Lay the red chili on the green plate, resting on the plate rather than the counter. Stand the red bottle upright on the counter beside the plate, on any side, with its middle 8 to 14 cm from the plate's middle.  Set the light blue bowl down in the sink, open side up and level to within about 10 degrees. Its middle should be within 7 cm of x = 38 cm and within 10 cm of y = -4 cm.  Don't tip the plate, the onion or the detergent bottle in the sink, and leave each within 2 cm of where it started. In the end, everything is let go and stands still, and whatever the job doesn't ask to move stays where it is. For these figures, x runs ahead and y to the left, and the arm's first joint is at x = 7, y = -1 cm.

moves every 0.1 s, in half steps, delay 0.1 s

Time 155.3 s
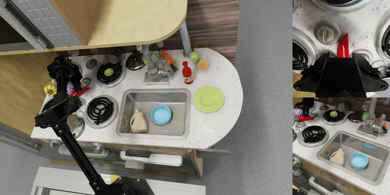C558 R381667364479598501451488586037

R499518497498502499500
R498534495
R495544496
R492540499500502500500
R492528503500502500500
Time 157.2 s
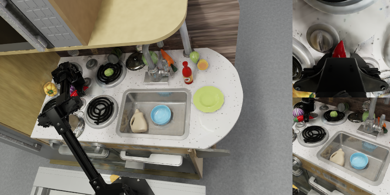C558 R380676364479598502452488587028

R500500500500500500473
R500500500500500500474
R500500500500500500474
R500476500
R500452500
R517458490
R536466486499502502490
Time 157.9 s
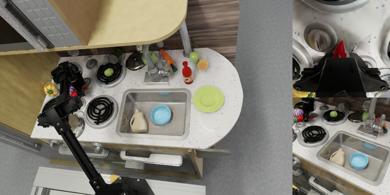C558 R380674363480598500452490587027

R538474485
R533488487
R521492495
R507492498
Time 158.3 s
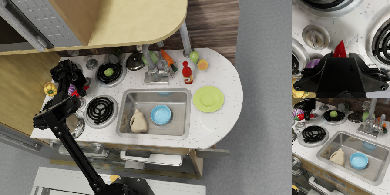C558 R385670360480598500451490587026

R502494501
R502496501
R502496501
R502496501
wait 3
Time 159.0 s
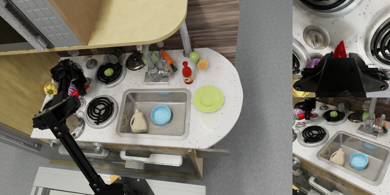C558 R385669361480598501452489587026

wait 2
R517496490
R533494481
R567486466
R592480453
